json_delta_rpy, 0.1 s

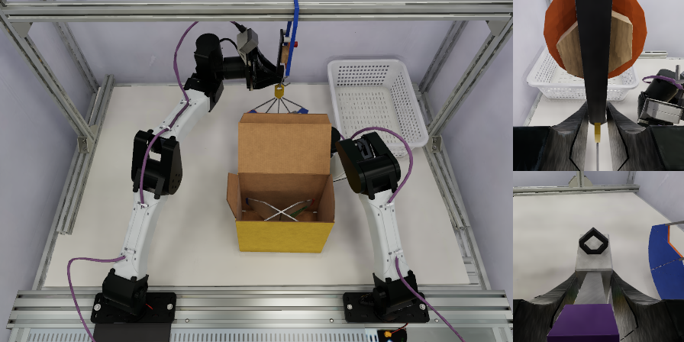R 452 -8 84, 22 97 12, 97 -22 3, 34. L 548 -55 261, 6 -100 5, -100 -6 2, 18. Camera -167 1 954, 51 1 -86, 0 -100 -1

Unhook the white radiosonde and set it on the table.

{"right": {"grip": 0.00}, "left": {"grip": 0.00}}
